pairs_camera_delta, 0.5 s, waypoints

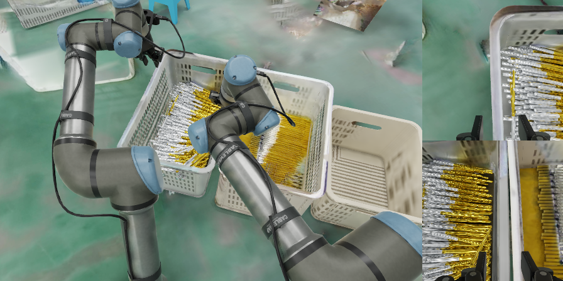R 60 -111 1010, -2 18 98, 96 28 -3, 40. L -225 -293 1121, 7 34 94, 97 20 -15, 40. Camera 1143, 3 -55 -84

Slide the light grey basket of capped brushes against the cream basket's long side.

done
